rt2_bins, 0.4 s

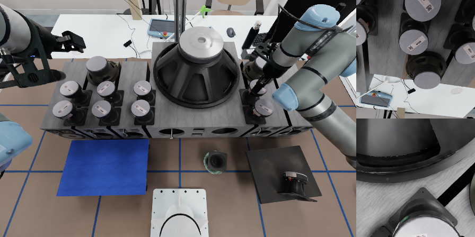R 541 -354 273, 0 -1 -100, 71 -70 0, 81. L 516 341 496, 59 16 -80, -27 96 0, 87. Camera 165 11 811, 39 -1 -92, -1 -100 1

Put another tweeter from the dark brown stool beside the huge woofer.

0 128 128 132 128 128 128 0 128 128 128 128 128 128 0
